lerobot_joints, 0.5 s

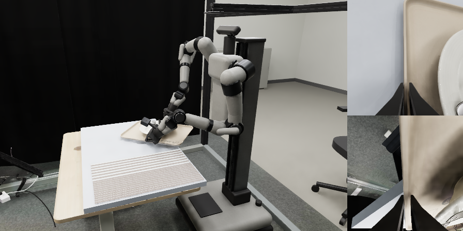R joints -52 82 -106 -128 -62 29 -33, 261 -246 34, 41 -7 -91, 64 74 23, 8. L joints 20 5 -24 -128 -16 61 -33, 432 -45 30, 47 -62 -63, -62 -74 27, 7. Camera 709 1176 627, -31 -89 -34, -94 33 0
{"right_j1.pos": -51.9, "right_j2.pos": 81.9, "right_j3.pos": -105.7, "right_j4.pos": -128.3, "right_j5.pos": -62.5, "right_j6.pos": 28.5, "right_j7.pos": -33.1, "right_grip.pos": 9, "left_j1.pos": 19.7, "left_j2.pos": 5.5, "left_j3.pos": -24.2, "left_j4.pos": -127.5, "left_j5.pos": -15.8, "left_j6.pos": 61.4, "left_j7.pos": -32.6, "left_grip.pos": 8}

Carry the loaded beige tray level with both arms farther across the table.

{"right_j1.pos": -57.7, "right_j2.pos": 79.4, "right_j3.pos": -92.8, "right_j4.pos": -120.3, "right_j5.pos": -55.2, "right_j6.pos": 10.1, "right_j7.pos": -33.8, "right_grip.pos": 0, "left_j1.pos": 11.6, "left_j2.pos": -4.9, "left_j3.pos": -21.8, "left_j4.pos": -119.6, "left_j5.pos": -16.9, "left_j6.pos": 64.2, "left_j7.pos": -29.7, "left_grip.pos": 0}
